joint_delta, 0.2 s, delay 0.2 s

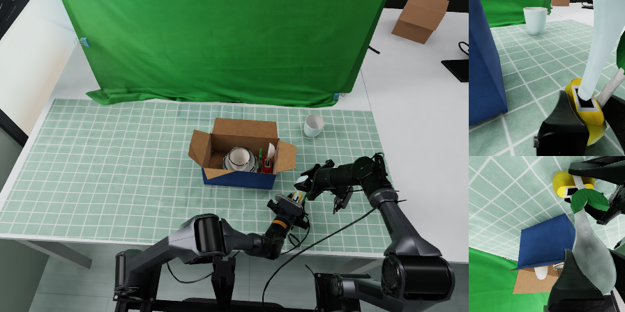R joints 2 79 -52 38 55 104, 281 -178 153, 27 52 -81, -86 51 4, 37. L joints -76 133 -74 -62 -51 32, 271 -183 28, 81 -47 -34, -50 -86 0, 42. Camera -121 29 938, 52 1 -85, 6 -100 3

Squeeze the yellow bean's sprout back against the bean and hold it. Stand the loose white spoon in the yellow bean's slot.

R500511539522468461494 L500500500500500500493
